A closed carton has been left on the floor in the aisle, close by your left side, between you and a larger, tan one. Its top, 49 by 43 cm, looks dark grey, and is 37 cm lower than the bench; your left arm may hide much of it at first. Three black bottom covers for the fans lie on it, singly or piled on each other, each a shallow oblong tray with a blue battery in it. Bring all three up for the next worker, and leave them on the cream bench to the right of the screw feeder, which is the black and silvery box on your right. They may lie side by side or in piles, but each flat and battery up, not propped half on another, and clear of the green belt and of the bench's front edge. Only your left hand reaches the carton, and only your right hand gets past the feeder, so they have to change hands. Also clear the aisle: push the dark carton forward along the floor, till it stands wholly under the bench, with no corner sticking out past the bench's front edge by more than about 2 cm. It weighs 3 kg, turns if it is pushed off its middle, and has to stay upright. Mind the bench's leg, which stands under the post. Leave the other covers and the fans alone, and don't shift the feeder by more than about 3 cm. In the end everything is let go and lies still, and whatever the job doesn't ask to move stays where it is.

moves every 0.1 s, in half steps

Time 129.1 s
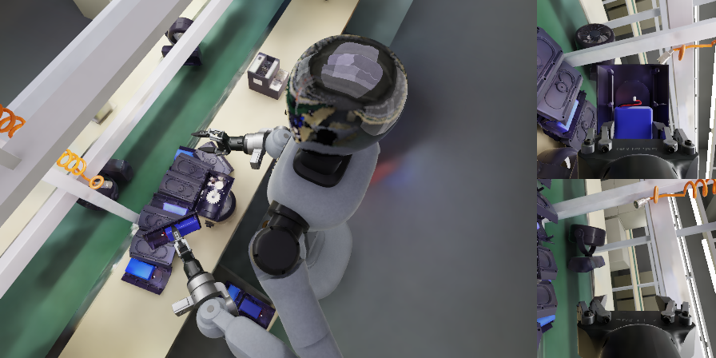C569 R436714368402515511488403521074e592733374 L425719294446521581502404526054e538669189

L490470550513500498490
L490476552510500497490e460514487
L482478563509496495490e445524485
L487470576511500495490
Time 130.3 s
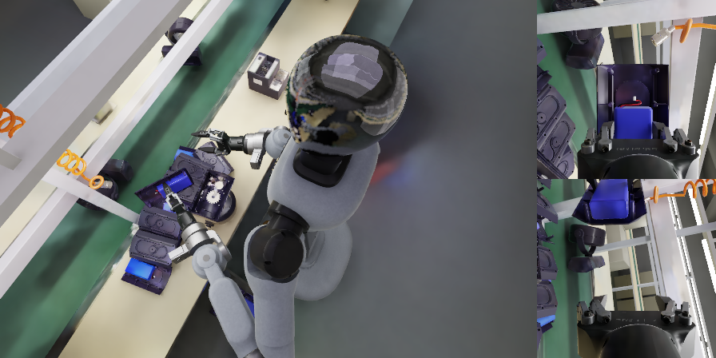C569 R436714368402515511488403521074e592733374 L416715328442519579492402517054e503689188

L498492553e453548522
L500494554500500500490e459554530
L492500564
L491496574502498499490
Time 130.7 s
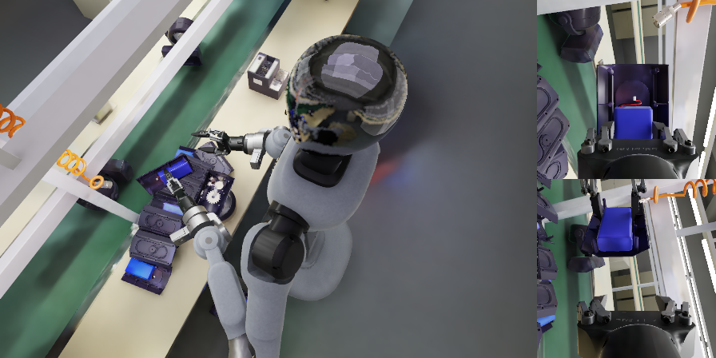C569 R436714368402515511488403521074e592733374 L415716340441520578491402518054e493701195

L494498550
L495496552500498500490
L491500558497498499490
L492494560502498499490
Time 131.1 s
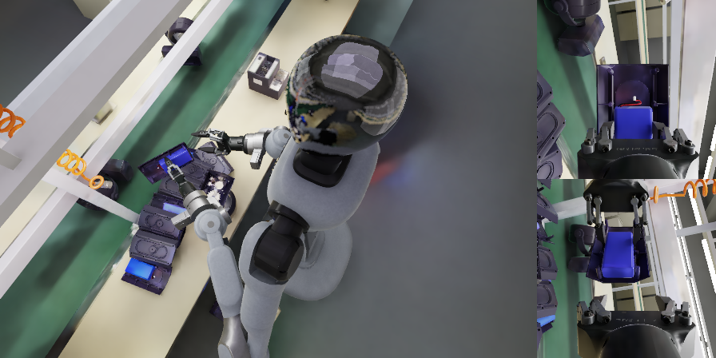C569 R436714368402515511488403521074e592733374 L414718351440523577489403520054e486714206

L493496548e484552557
L497498530500500500490
L497496524
L495492525500498500490
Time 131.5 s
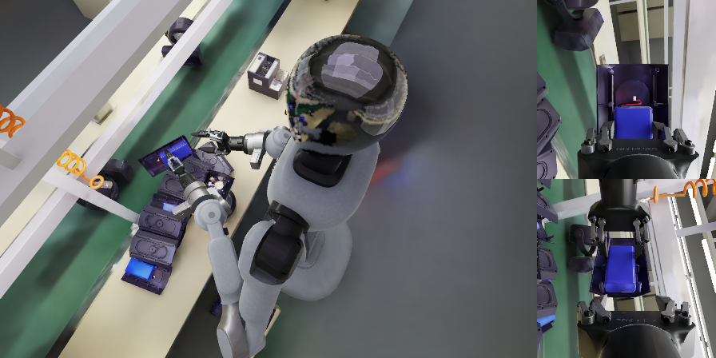C569 R436714368402515511488403521074e592733374 L413719358440524576488403521054e484720213

L495494525
L497492521
L497494515
L497494513
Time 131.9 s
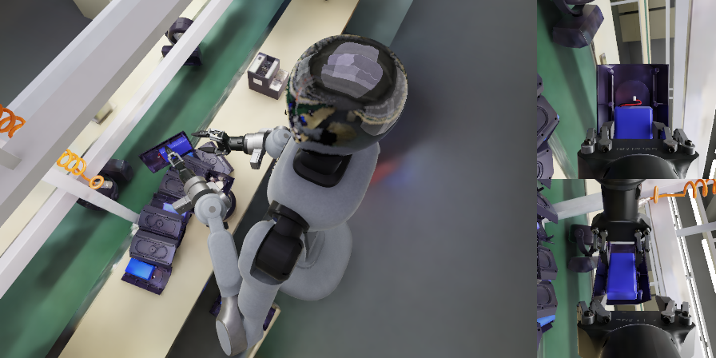C569 R436714368402515511488403521074e592733374 L412719361439524576487403521054e482723218

L497494513
L497492513
L496492513500498500490
L496492511e500512518
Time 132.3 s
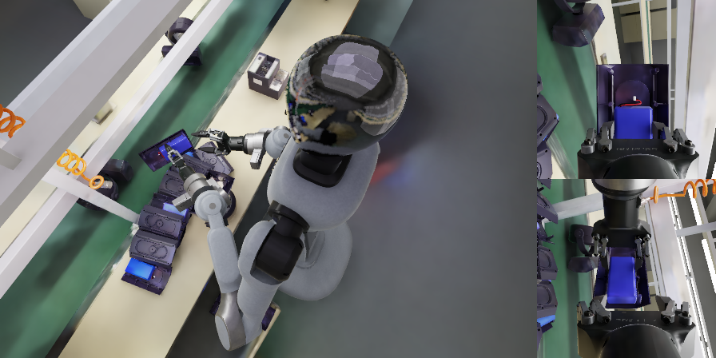C569 R436714368402515511488403521074e592733374 L412720363439525575486403521054e481725221

L499490507
L501492502
L500492500
L500492500
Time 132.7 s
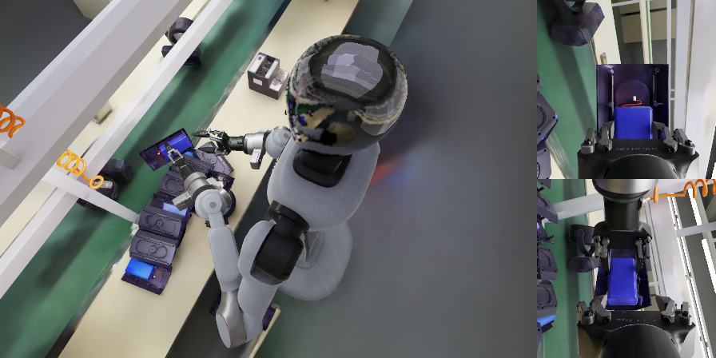C569 R436714368402515511488403521074e592733374 L412719364439525575486403521054e481726222

L498492501
L500494500
L500494500
L500496500
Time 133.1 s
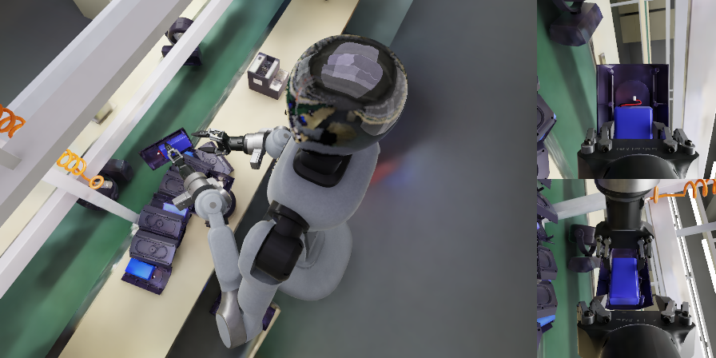C569 R436714368402515511488403521074e592733373 L412719364439524575487403521054e481726222

hold
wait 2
R482506496
R463512494
R452514498
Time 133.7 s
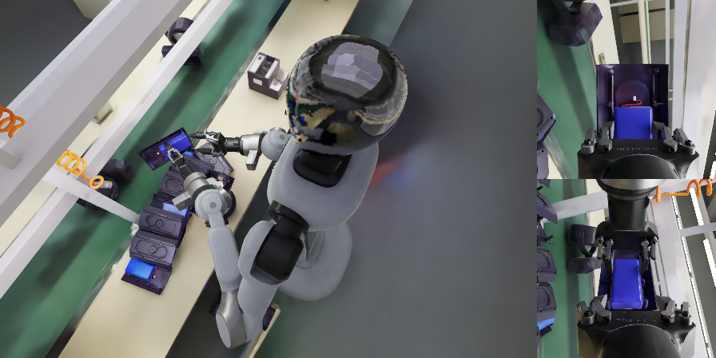C569 R431715367402515511488403521074e588735373 L412718364439524575487403520054e481726222

R453512501
R460510505
R469508505e462512517
R475506504e466510522
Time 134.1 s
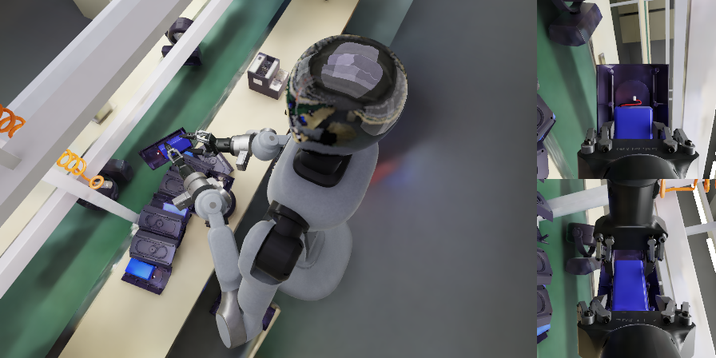C569 R424717368402515511488403521074e580738374 L412718364439524575487403520054e481726222

R478504500
R482504500
R486504498
R490502498
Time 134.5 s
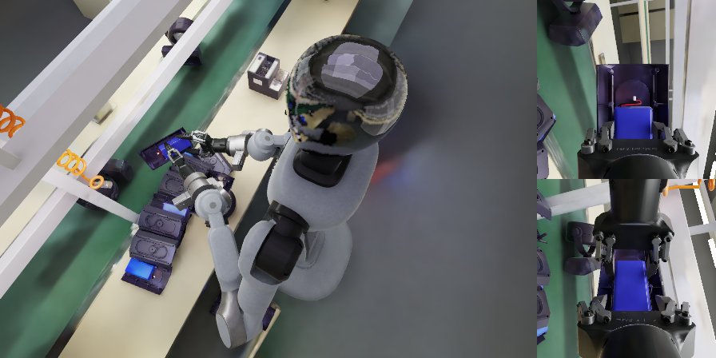C569 R421718368402515511488403521074e576739375 L412718364439524575487403520054e482726222

R491500500e486502512
R490500503e485502514
R490502503
R494502501500500500467
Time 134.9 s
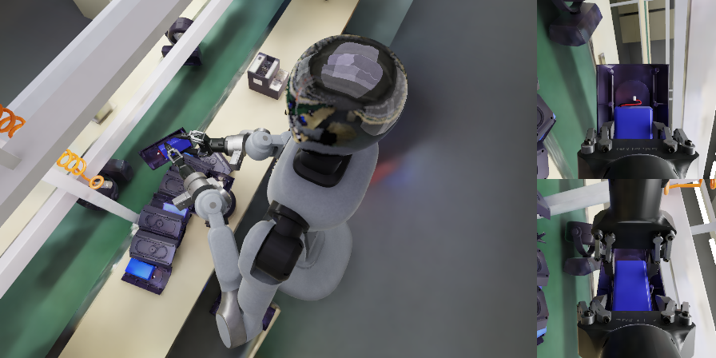C569 R419719369402515510488403521069e575740377 L412718364439524575487403520054e482726222

R495500503500500500467
R496498502500500500477
R498500501500502500487
R499498503500502500487
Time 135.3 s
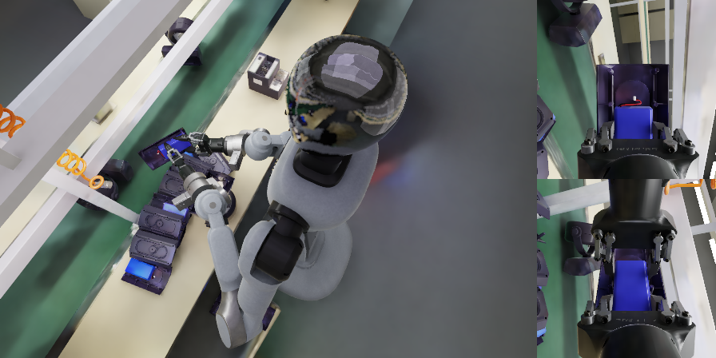C569 R419719369402515511488403521055e574740377 L412718364438524575487403520054e482726222

R498500501500500500487
hold
hold
L501500502500500500517
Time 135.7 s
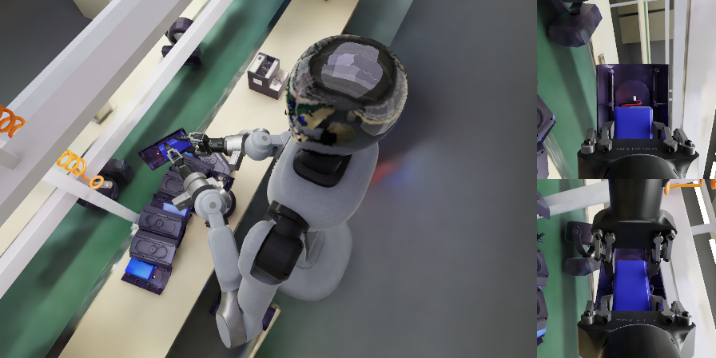C569 R418719369402515511487403521055e574740377 L412718364438524575487403520055e482726222

L501500502500500500517
L500500500500500500514
R500492500
R500492500
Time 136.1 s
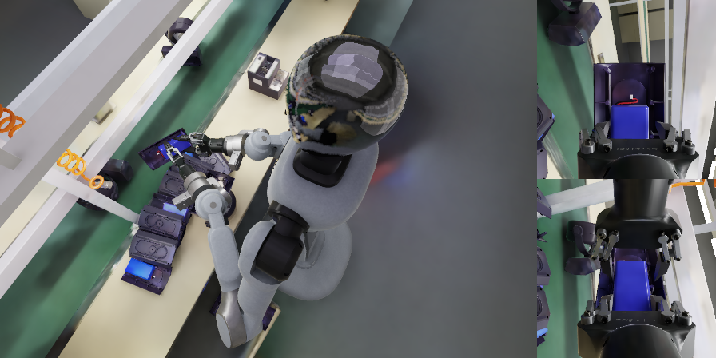C569 R418719369402515511487403521055e574740377 L412718364439524575487403520070e482726222

R500494500
hold
L511498486
L523492470
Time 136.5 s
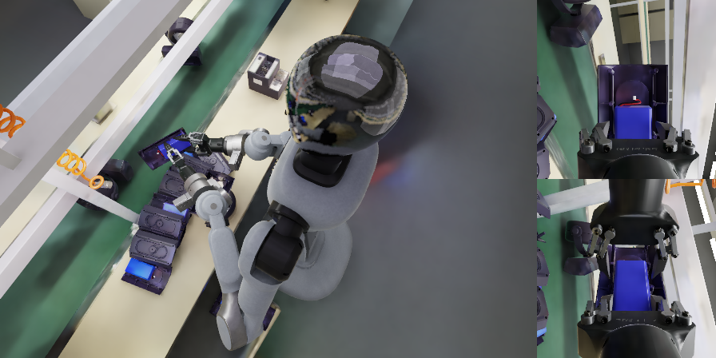C569 R418719369402515511487403521055e574739377 L413718362438524575487403521070e483724219

R516500523494504501490 L529488452
R532502545487508500490 L527490439503502501500
R538508557487510500490 L526492433
R525506537491506500490 L519496457500502500500
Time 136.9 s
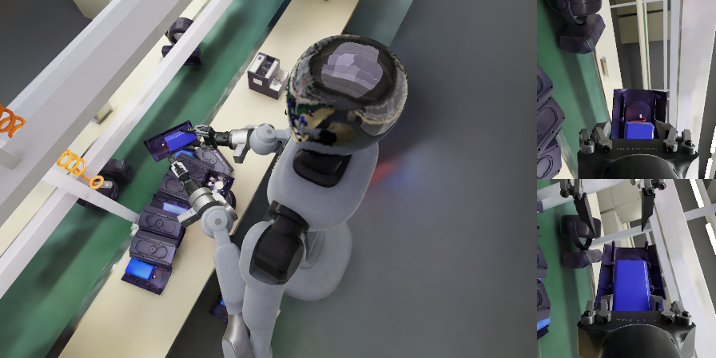C569 R423719377402515514490405529055e581738377 L418717350439523576488403520070e489713205

R528508537491506500490 L511498456503504501500e536454452
R536506549487506500490 L505502439504504503500e547432438
R543510563486510498490 L503508427501502502500
R531504543491508500490 L504504451
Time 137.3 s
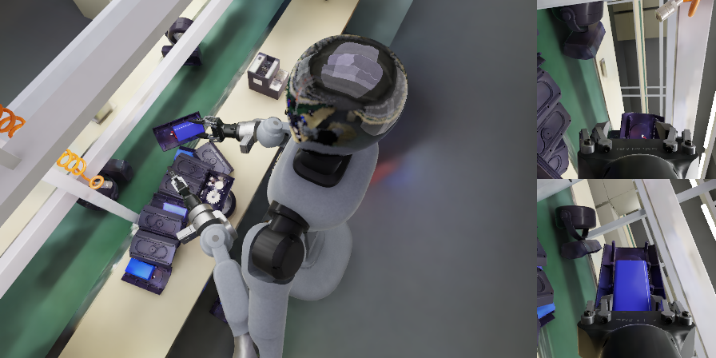C569 R430720387403516518492408538055e588735376 L419717339440521578490402518070e497700194

R530506541491506500490 L507508452500502500500
R537508551487506500490 L510508439
R545508562487510500490 L507516429500502500500
R532506540491508500490 L504512451
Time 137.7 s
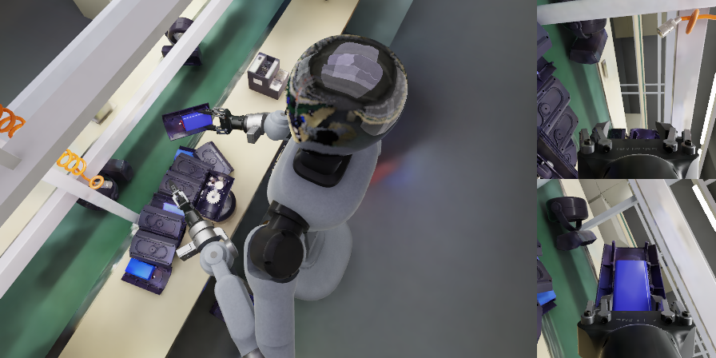C569 R437721396404517521495412547055e595731374 L421718327442519579491402517070e506687187

R532508540491508500490 L503518449
R539508550487508500490 L512520440
R545510562484510499490 L511528429
R530506541491506500490 L507520452
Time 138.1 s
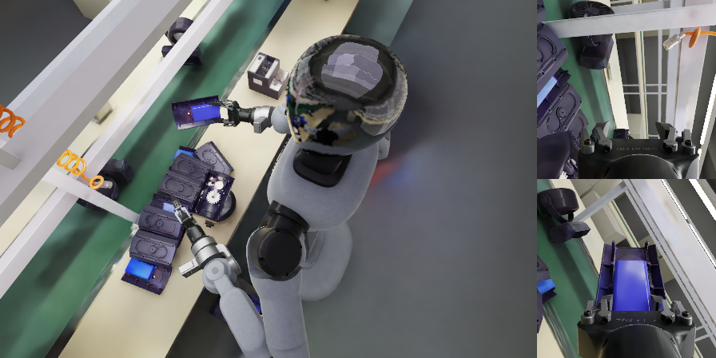C569 R444722406405518525498417555055e601728372 L423721316442519579490402517070e517678185

R532506540491508500490e526482503 L508524453
R540508547487508500490e531478500 L517528444499498498500
R546510560487510497490 L517538431496496496500e562464507
R532508542492508497490 L510524454e541478506
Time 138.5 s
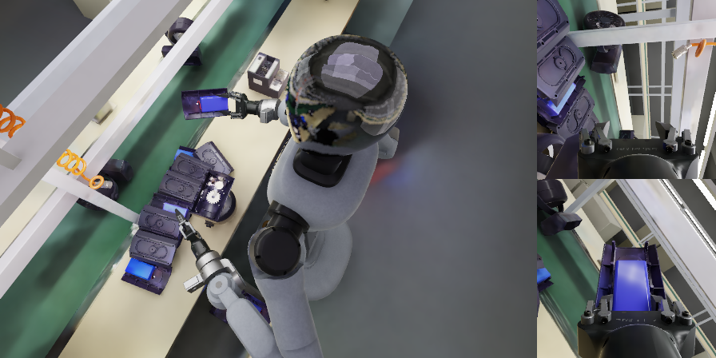C569 R451723415406521529502422562055e606724371 L426726306442521579489402518070e527672186

R532508540491508500490 L512528458496496497500
R540510547485508501490 L522534451496496496500
R546512560486510498490e523480493 L523546439495494494500
R532510542490508498490e518484500 L515530459496496497500
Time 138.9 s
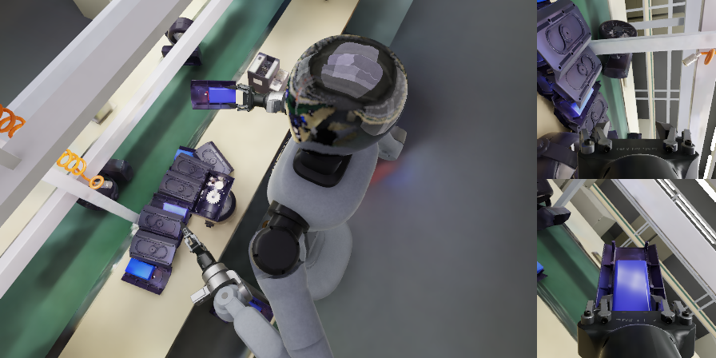C569 R458723424408522532507428569055e610722368 L430733296440524576486403520070e533666187

R533512539490508498490 L517534462496496496500
R541512549486508498490 L525540456495494494500
R549514561486512498490 L529552447494492492500
R533510544493508499490 L521536467496496496500e534496514
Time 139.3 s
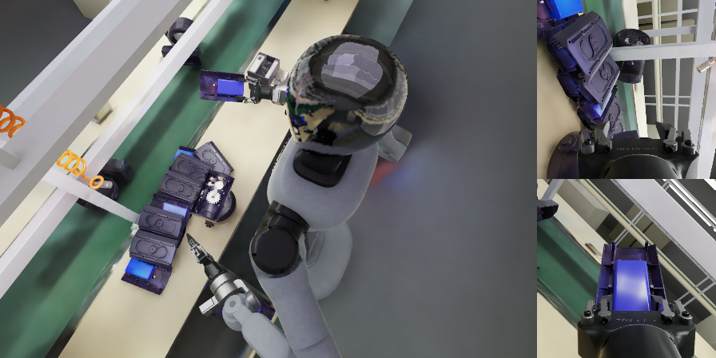C569 R465724434410525536511435575055e612720367 L435740288438529573482404523070e538663188

R533512539490508498490e513488500 L521536467496496496500e536502518
R542512548486510498490e514486502 L524542459495492494500
R550514558486510498490 L529552452494492492500
R534512541490508498490 L521536467496494496500
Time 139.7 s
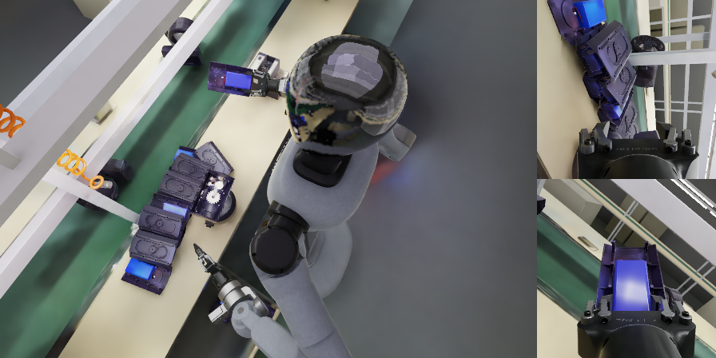C569 R473726443412528539516442580055e613718366 L439748280437534570478406525070e544662191

R534512541490508498490 L521538467496494496500e529502517
R541512546486510498490 L527544460495494494500e534504519
R551514561486512498490 L527552452492492493500
R536512540490508498490e509492504 L518536469496494496500
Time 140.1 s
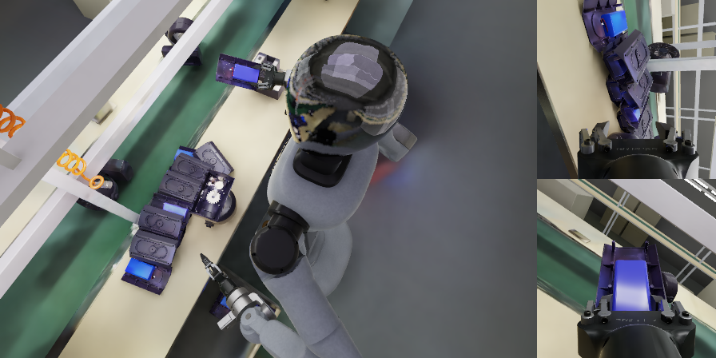C569 R480727452415532541521449583055e613718366 L444757273435539566473408528070e549662194

R537512542490510498490e509490509 L519538468495496494500
R541512546486510498490 L521548462492494493500
R551514557486512498490 L527558455491492491500e528512520
R534508541491508500490 L519540470495494494500e525514519
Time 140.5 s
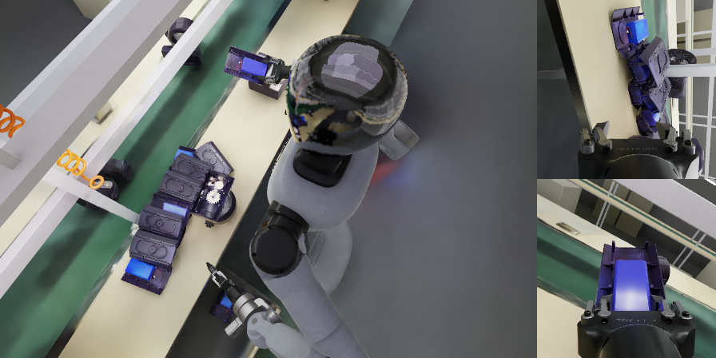C569 R488729461418536544528457586055e614718368 L448766266435545561468411531070e552663196

R534508541490508498490 L514542470494494492500
R540508547486508498490 L517552467493494490500
R549508561487512500490 L519562459490492489500
R535506543491508500490 L514542470494494492500
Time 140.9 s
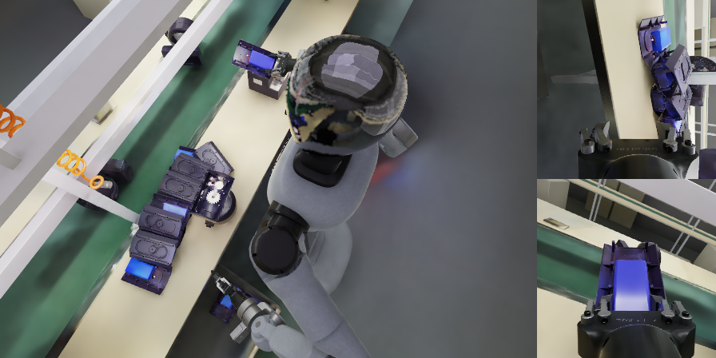C569 R496730470421540546533464587055e614718371 L452775259435552556461415535070e553665197

R534508541490508498490 L511544474494496492500e513518512
R540508547487510500490 L513556469492494488500e511524512
R550508558487512500490e509486531 L512564462489492488500
R534506541490506498490e514482527 L511544477494496492500
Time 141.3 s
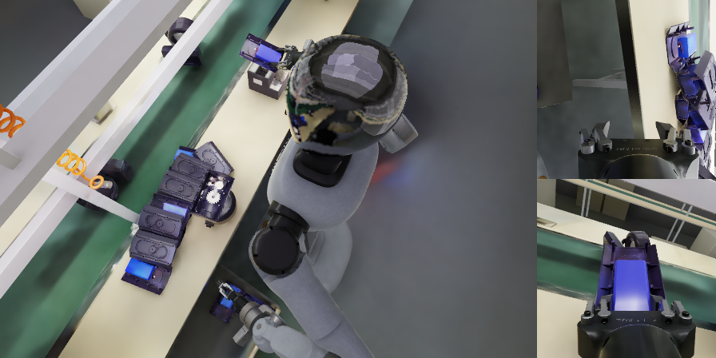C569 R503731479424544548539472588055e614717375 L454786253437560550454420538070e554669199

R537510542489506496490 L507544478493496490500
R544512547487510500490 L509558473489494488500
R550508560487514500490 L508566471489492488500
R533506539488508499490e514478529 L508546480493494490500
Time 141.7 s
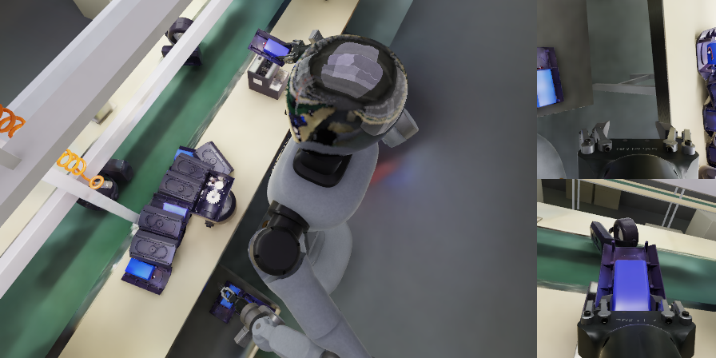C569 R511733487427549549545480587055e615715380 L456797248441568543446426541070e553673199

R532504540491506500490e521470532 L504546482492496488500
R544514547487508497490 L503560479488496486500
R557516559483512497490 L502568477488494486500e491544509
R536508540488508499490 L503546483493494490500e498532510
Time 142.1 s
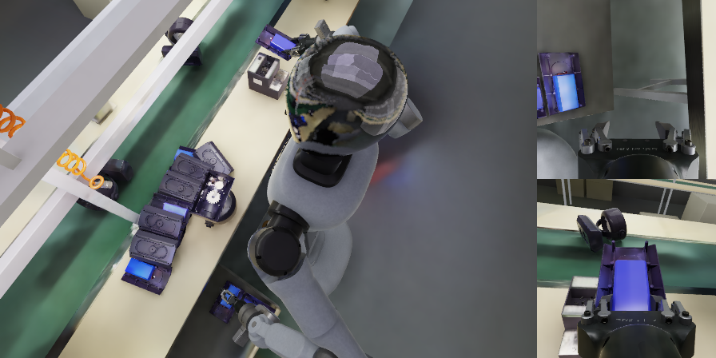C569 R519735496431553548550487586055e617711386 L456808244446576536438435544070e551680199

R533514539491508500490e515470526 L502548486492496488500
R537524542488508499490e520462530 L500564482489494483500
R553536552487510496490 L495570482487494484500
R536524536490508498490 L498546487493496490500
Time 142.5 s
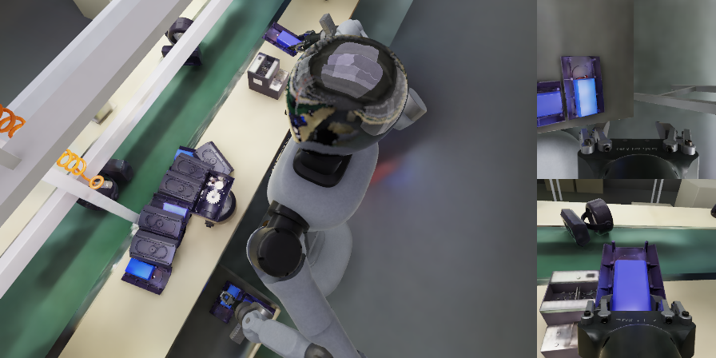C569 R526739504434557548555493583055e619706392 L456820240453583528431445546070e547687200

R529532530490506498490e512470523 L499548489492496488500
R527544531490504498490e514464529 L497564486488494481500
R540562536488506495490 L489570488488494481500
R531546522492506497490 L493546490492498488500
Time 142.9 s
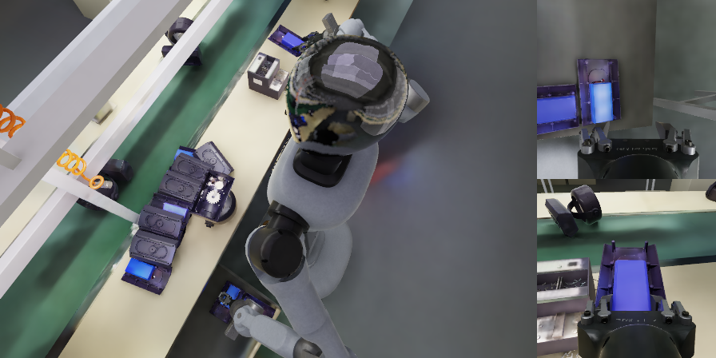C569 R532747511437561547559498581055e621701397 L455832238462590520424457548070e542696202

R520544517495502498490e506476517 L497548490492496488500e482542518
R514556515495502498490e507472523 L495564487487494484500e474556524
R528576515493502495490 L489572492486494482500
R520556508494500496490 L494548492491496487500
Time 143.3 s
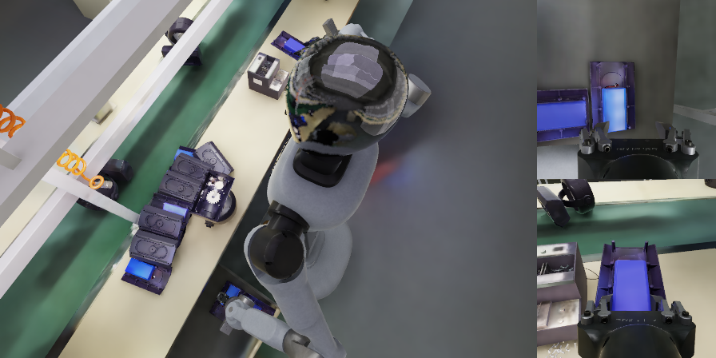C569 R536758513438564546560500580055e621698400 L454843236471595512418469548070e535707205

R514552506496500496490 L495548489491496487500
R508556507 L497560486489496483500
R512562505496500497490e497490517 L491558491490496485500
R512552505e498486519 L495550489489496488500
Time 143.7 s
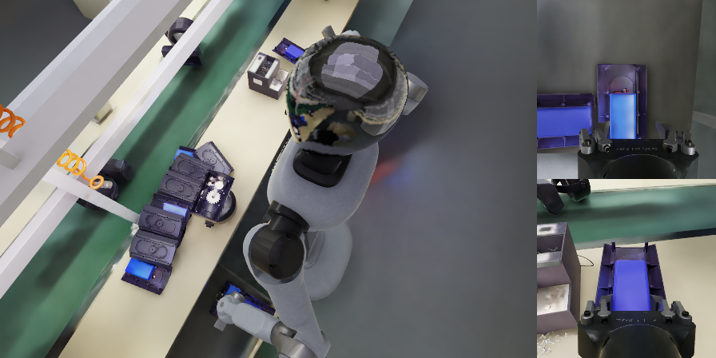C569 R537768515439565545560500580055e620698402 L452854234481598504414481547070e528715209

R508530503 L498530492494498492500
R507526501 L500524496496498493500
R504524503499500498490 L504526494496498493500
R505524502 L499524498496498496500
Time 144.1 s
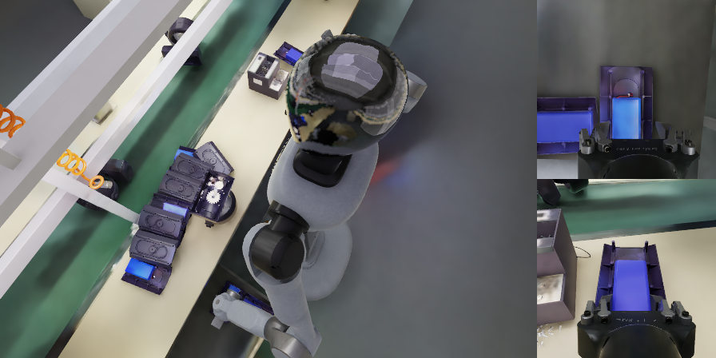C569 R538774515440566545560500580055e619698404 L451859232485599501413487547070e523719212

R504520503 L503520496495498494500
R504516503 L502516499497498495500
R504512503e501490511 L497512499
R504510503e501490511 L504512498498500496500
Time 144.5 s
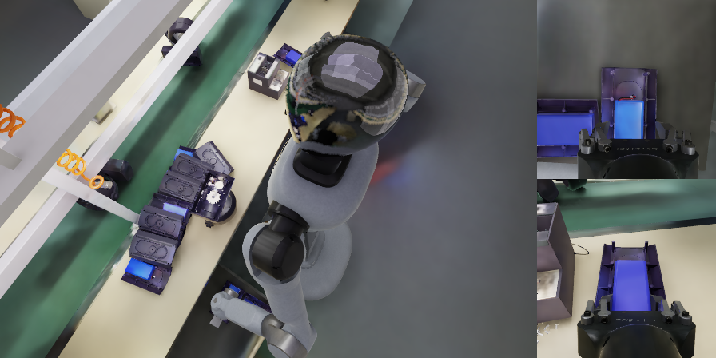C569 R538776516440566545560500580055e618698405 L451862232488599498412490546070e521721214

R505514502 L503512501
R506516499496500497490 L500510500498500496500e497512515
R503510501 L502510499e498512514
L501504502
